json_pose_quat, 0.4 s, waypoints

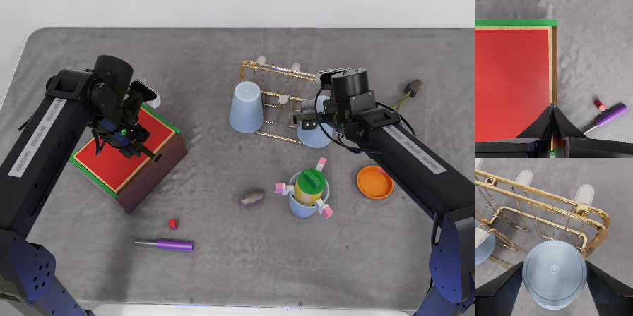R 481 -165 134, 64 16 -75, 16 -98 -7, 62. L 362 220 169, 13 -10 -99, -61 -79 0, 0. Camera 1 -6 864, 44 3 -90, 2 -100 -3
{"right": {"position": [0.481, -0.165, 0.134], "rotation": [0.062, -0.933, -0.063, -0.349], "gripper": 0.062}, "left": {"position": [0.362, 0.220, 0.169], "rotation": [0.028, 0.943, -0.322, 0.080], "gripper": 0.000}}

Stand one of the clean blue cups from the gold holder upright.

{"right": {"position": [0.480, -0.165, 0.146], "gripper": 0.021}, "left": {"position": [0.358, 0.209, 0.183], "rotation": [0.057, 0.945, -0.311, 0.085], "gripper": 0.040}}
